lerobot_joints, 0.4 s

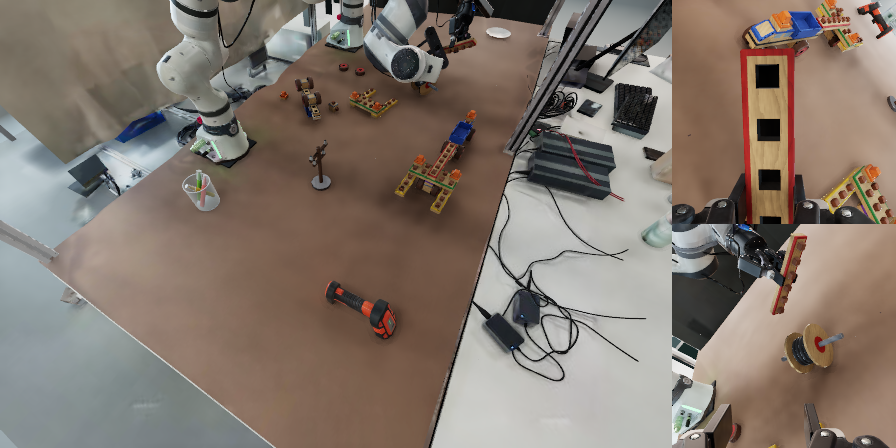R joints 8 27 17 -102 71 120 -72, 556 -69 268, -15 89 -42, 70 -20 -68, 54. L joints -3 21 -4 -114 -67 125 74, 611 299 195, 9 -80 -60, -57 -53 62, 32. Camera 821 -1087 765, -29 48 -83, 87 49 -2
{"right_j1.pos": 8.0, "right_j2.pos": 26.8, "right_j3.pos": 16.7, "right_j4.pos": -102.2, "right_j5.pos": 70.8, "right_j6.pos": 120.1, "right_j7.pos": -71.9, "right_grip.pos": 62, "left_j1.pos": -2.6, "left_j2.pos": 21.3, "left_j3.pos": -4.4, "left_j4.pos": -114.3, "left_j5.pos": -67.4, "left_j6.pos": 124.7, "left_j7.pos": 73.8, "left_grip.pos": 37}

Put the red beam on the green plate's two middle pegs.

{"right_j1.pos": 6.0, "right_j2.pos": 36.6, "right_j3.pos": 19.5, "right_j4.pos": -92.6, "right_j5.pos": 77.8, "right_j6.pos": 115.2, "right_j7.pos": -76.8, "right_grip.pos": 62, "left_j1.pos": -1.6, "left_j2.pos": 21.3, "left_j3.pos": -8.6, "left_j4.pos": -117.9, "left_j5.pos": -80.6, "left_j6.pos": 124.0, "left_j7.pos": 82.7, "left_grip.pos": 0}
